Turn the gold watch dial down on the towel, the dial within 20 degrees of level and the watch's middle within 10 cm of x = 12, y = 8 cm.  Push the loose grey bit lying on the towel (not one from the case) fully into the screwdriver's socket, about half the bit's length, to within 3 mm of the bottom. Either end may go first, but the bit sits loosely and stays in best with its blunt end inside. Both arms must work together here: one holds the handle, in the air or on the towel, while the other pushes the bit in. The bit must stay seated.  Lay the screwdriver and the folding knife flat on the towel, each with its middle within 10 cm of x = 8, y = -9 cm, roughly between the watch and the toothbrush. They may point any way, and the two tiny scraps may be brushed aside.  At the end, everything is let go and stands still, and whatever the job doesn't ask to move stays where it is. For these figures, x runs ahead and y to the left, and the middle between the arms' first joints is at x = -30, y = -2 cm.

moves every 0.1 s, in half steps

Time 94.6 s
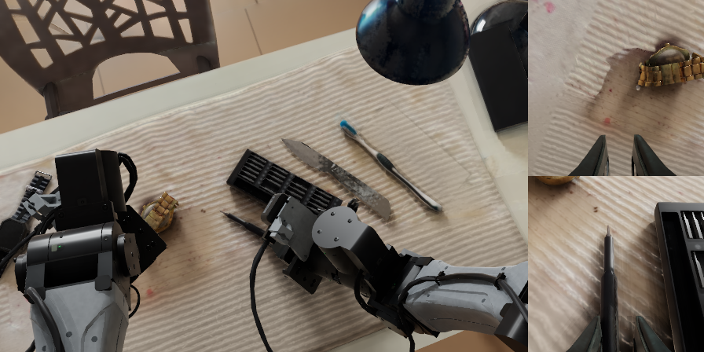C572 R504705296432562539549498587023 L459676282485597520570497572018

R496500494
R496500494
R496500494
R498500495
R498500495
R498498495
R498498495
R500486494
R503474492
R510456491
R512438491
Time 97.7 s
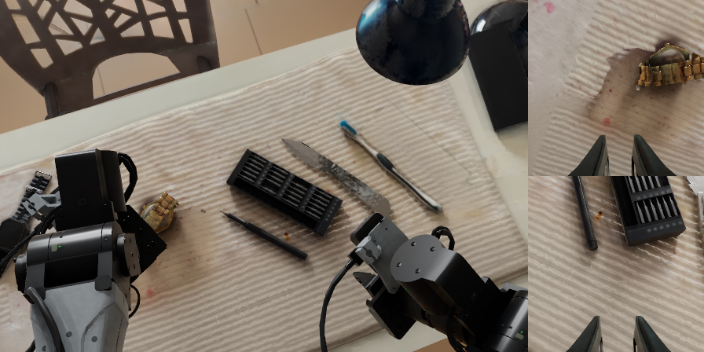C572 R535690281455581538567502574023 L459676282485597520570497572018

R480448531519508519500
R480448531519508519500
R479452529517506519500
R479458524516504516500
R483470519511502512500
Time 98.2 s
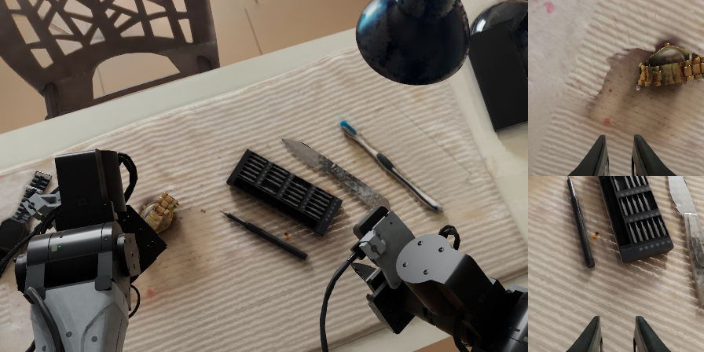C572 R534685284452576544569502572023 L459676282485597520570497572018

R489482513507502509500
R494490506
R497496501
hold
R501504498
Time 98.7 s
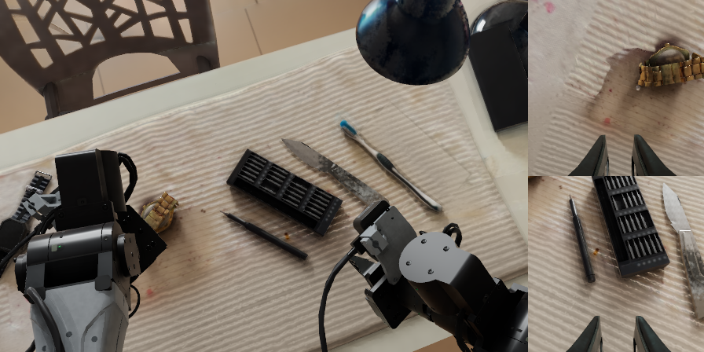C572 R533683285449572547570502572023 L459676282485597520570497572018

R501504498
R501504498
R501504498
R501504498
R501504496
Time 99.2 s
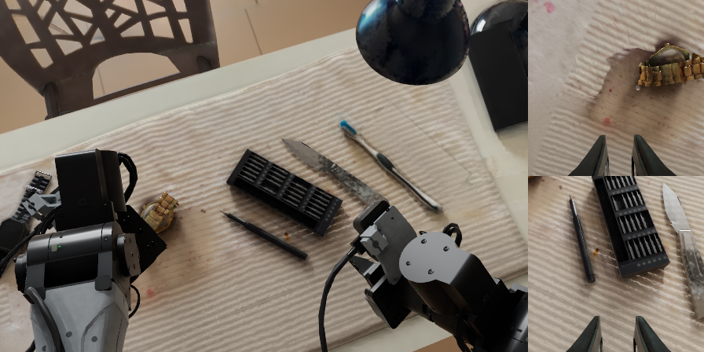C572 R533683285449572547570502572023 L459676282485597520570497572018

R501504498
R501504498
R503504499
R501504498
R501504498
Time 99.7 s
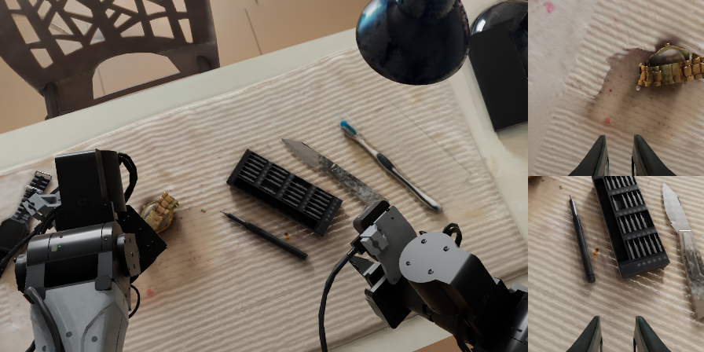C572 R533683285449572547570502572023 L459676282485597520570497572018

R501504498
R503504499
R503504499
R501504498
R501504498
R501504498
done
